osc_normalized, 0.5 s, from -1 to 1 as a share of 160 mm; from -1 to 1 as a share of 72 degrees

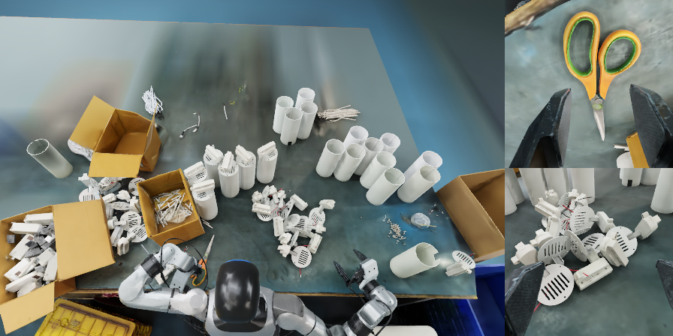R 167 -357 181, 84 46 -29, 46 -88 -6, 82. L 134 179 77, 7 -4 -100, 41 91 -1, 40. Camera -82 -12 1123, 54 -1 -84, 2 -100 3

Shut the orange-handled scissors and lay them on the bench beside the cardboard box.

done
